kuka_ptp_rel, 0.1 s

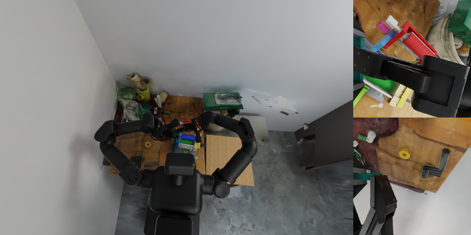R joints 60 -145 -52 -101 23 -40 -11, 369 27 340, -15 81 -57, -33 50 80, 9. L joints -95 55 -83 -131 118 56 31, 361 40 337, 32 -50 -80, -86 -51 -3, 59. Camera -85 14 1424, 47 2 -88, 9 -100 2

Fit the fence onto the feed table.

R: GRIP(0.0)
L: PTP_REL {A1 0.00, A2 0.00, A3 0.00, A4 0.00, A5 0.07, A6 -0.06, A7 0.00}
L: GRIP(72.7)
